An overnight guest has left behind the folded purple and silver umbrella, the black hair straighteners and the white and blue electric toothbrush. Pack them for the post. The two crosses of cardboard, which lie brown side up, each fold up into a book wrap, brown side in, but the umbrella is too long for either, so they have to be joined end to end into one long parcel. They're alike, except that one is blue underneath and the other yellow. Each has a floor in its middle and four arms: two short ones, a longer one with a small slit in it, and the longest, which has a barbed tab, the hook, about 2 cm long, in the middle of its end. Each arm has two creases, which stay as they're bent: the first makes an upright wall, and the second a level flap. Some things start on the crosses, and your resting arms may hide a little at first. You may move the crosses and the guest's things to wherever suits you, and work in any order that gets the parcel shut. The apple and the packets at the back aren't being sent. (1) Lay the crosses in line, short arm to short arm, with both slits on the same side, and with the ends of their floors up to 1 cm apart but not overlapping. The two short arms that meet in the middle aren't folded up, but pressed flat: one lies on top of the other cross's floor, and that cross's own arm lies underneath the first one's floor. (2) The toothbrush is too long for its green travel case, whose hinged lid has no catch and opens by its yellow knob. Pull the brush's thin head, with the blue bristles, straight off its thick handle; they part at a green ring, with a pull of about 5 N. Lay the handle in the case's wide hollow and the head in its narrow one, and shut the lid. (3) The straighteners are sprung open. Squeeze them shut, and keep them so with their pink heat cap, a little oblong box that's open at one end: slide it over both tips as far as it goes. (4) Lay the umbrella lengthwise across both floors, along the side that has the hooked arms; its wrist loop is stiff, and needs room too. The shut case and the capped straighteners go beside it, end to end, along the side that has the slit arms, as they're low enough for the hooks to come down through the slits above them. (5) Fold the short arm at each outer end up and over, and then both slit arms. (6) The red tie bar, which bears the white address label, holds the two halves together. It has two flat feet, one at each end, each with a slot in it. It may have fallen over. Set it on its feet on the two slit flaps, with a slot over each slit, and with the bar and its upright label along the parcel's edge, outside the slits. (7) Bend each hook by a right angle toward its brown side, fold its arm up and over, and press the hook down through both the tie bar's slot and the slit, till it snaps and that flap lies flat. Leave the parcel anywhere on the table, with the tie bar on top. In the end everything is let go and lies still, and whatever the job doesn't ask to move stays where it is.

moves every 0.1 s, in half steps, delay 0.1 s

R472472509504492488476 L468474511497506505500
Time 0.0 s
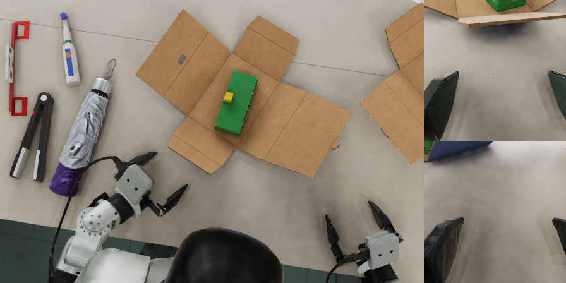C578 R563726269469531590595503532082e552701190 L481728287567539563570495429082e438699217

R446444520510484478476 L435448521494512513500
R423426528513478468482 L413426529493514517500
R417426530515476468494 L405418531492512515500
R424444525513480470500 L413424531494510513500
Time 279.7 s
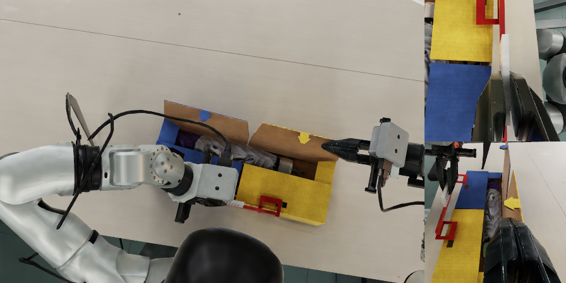C578 R543687290409535522523499597000e578676235 L506707270562576480480491402005e440652271

L523466520519504487495e499510503
L517476513512504492495e499508503
L517476513512502492495
L518472515513502489495
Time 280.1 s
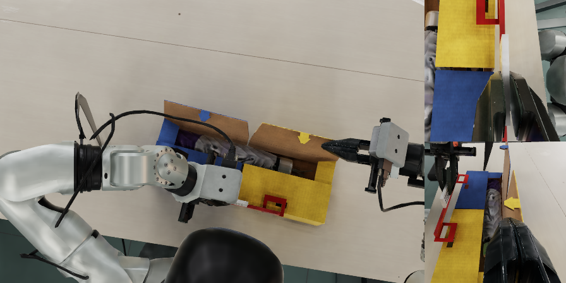C578 R543687290409535522523499597000e578676235 L508706270563576483478496403005e440654272

L511484509506500494495
L506490506
L504496505
hold
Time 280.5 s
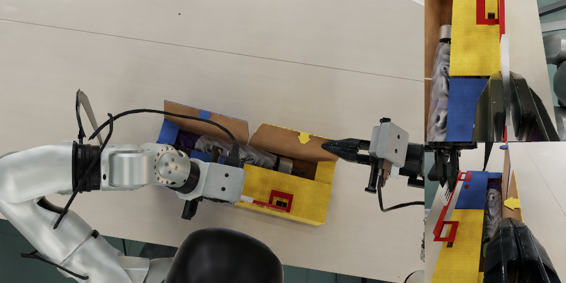C578 R543687290409535522523499597000e578676235 L510703272565574485477500403005e440654272

hold
hold
hold
L498500501e500500500
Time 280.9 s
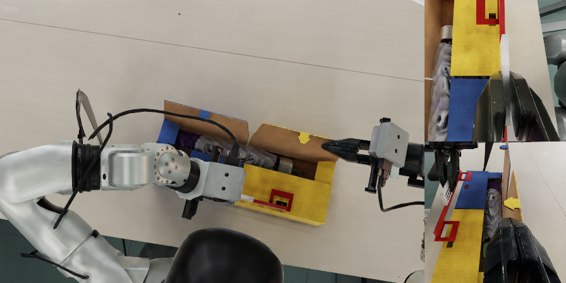C578 R543687290409535522523499597000e578676235 L510703272565574485477500403005e440654272

L495500504501500502495e497498497
L490500508503498503495e496494495
L485500511506498504495e493490492
L479502513506496506495e492488488
L475502513505494509495e489488485
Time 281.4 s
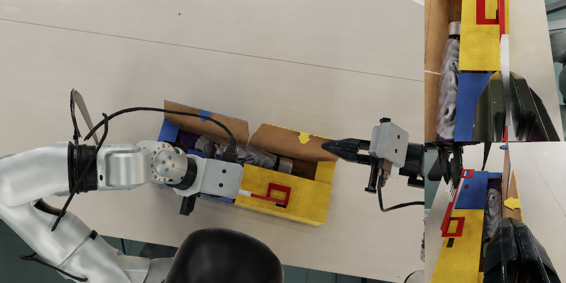C578 R543687290409535522523499597000e578676235 L508702274565575489479504402005e439653271

L471502514505492509495e488488483
L467502515505492509495e485490480
L465500514503490508495e482492477
L465500514503490508495e482496477
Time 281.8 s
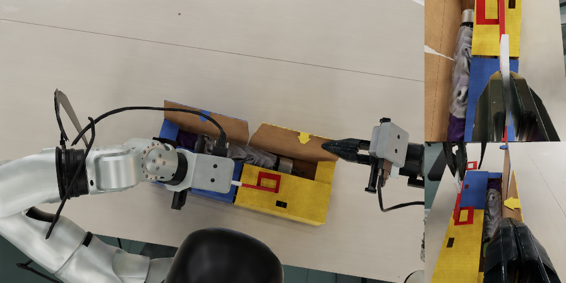C578 R543687290409535522523499597000e578676235 L504700278563578497484510402005e436651267

L466500511501490504495e480500477
L467500509499490503495e480504477
L473498507498490501495e480508479
L475500502496492499495e482512483
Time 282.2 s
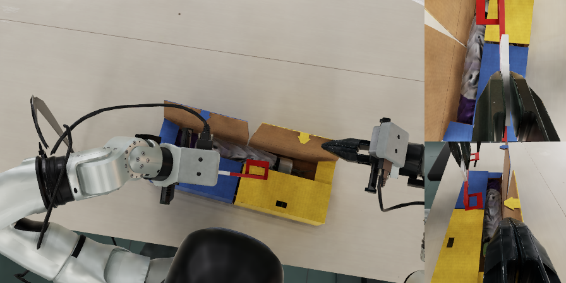C578 R543687290409535522523499597000e578676235 L499698281564577505490514401005e432652263

L482500497494494496495e482518485
L488498496496498493495e484520489
L495496491495502491495e487520494
L503494489495506491495e489522499
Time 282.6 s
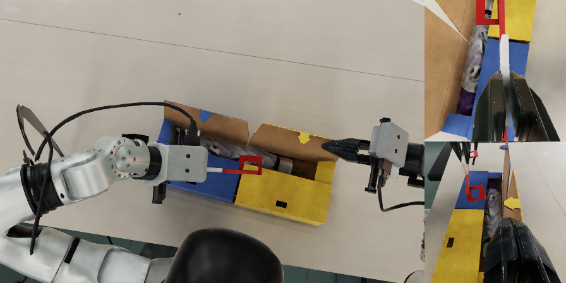C578 R543687290409535522523499597000e578676235 L497696282567574506495512401005e429655260

L510492484494508489495e493526504
L514496479492512490495e496530512
L513508470485512492495e497536518
L507526464477514499495e502530520
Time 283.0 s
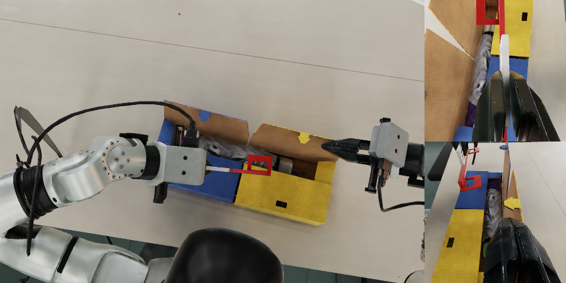C578 R543687290409535522523499597000e578676235 L500691281575566504490518402005e427659260

L503530465478514503495e503520516
L509514470487516500495e505516515
L511508471492516501495e506514517
L510508472492516501495e508510516
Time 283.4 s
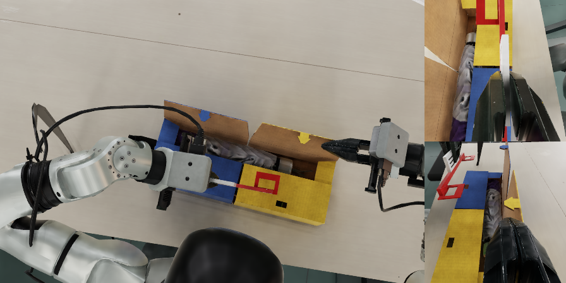C578 R543687290409535522523499597000e578676235 L503692276577564492481510402005e428664264

L506510475492514503495e507508515
L504508480494512502495e506506511
L503506484497510503495e505502509
L501506489497506503495e504500505
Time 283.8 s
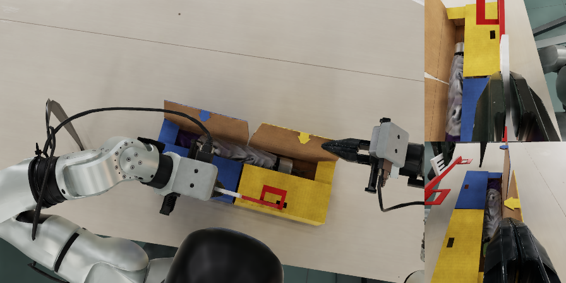C578 R543687290409535522523499597000e578676235 L505692272576562484473508404005e429666266

L497506492e501498502
L496506495
L497504497
hold
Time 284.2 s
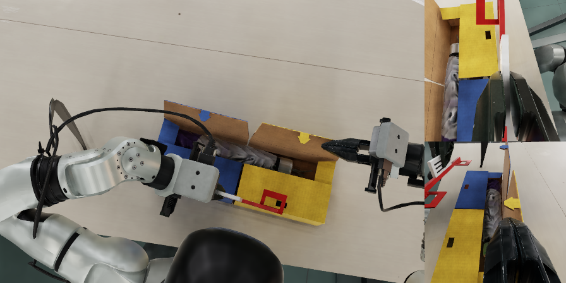C578 R543687290409535522523499597000e578676235 L505693271576563482471507404005e430666268

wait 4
L513522502499496511495
L522536503497494518495
L525550500493492523495
L508552499489490523495
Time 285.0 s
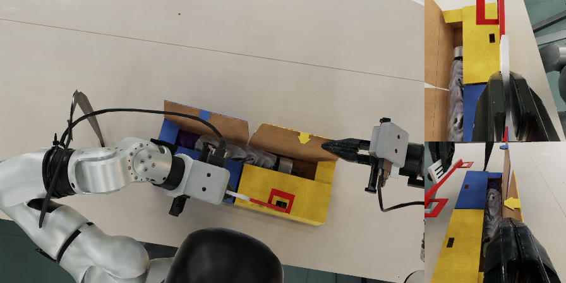C578 R543687290409535522523499597000e578676235 L508695271573566483471509405005e434668273

L504542501493492517495
L503532503496494512495
L506526500496496508495
L507520502498496507495
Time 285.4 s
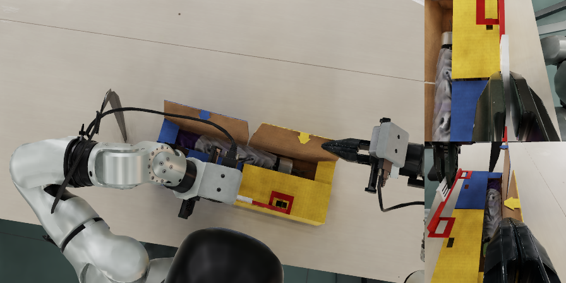C578 R543687290409535522523499597000e578676235 L510701271567572483474502404005e439671278

L506518500499496504495
L506516500499498504495
L506518500497498505495
L506514498
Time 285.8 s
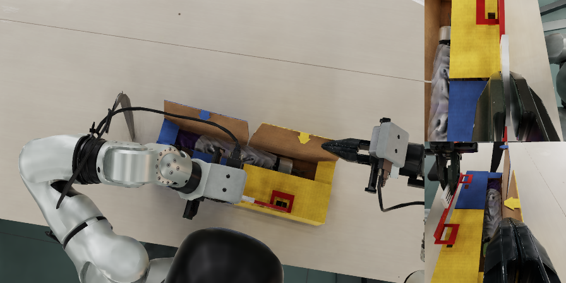C578 R543687290409535522523499597000e578676235 L511705272565574484475501403005e442673280

L504508501
hold
hold
hold
